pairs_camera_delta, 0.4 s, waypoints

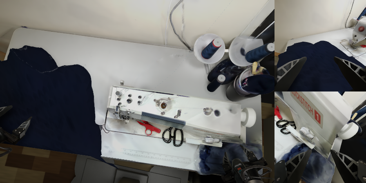R 349 220 815, 2 -47 88, 81 -52 -29, 57. L -426 83 813, 39 -53 76, 88 47 -12, 82. Camera 985, 0 -28 -96

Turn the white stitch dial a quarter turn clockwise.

R: position x=-65 y=+12 z=+18 rotation rx=+23.8 ry=+12.6 rz=-4.1 grip=-6
